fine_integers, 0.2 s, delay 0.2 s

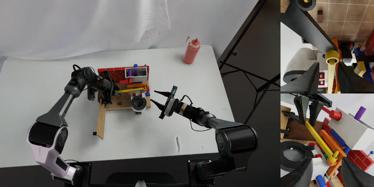R 327 -84 191, 53 84 -13, 78 -43 45, 39. L 365 103 172, 9 -49 -87, 99 11 4, 24. Camera -7 -10 940, 42 0 -91, -3 -100 -1
32662,-8396,19121,-15790,-14340,-18004,3913,36547,10269,17164,18098,19964,-4388,2424

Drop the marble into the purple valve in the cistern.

32652,-8386,19124,-15791,-14332,-18003,3996,36744,10128,17487,17960,19873,-4369,2474
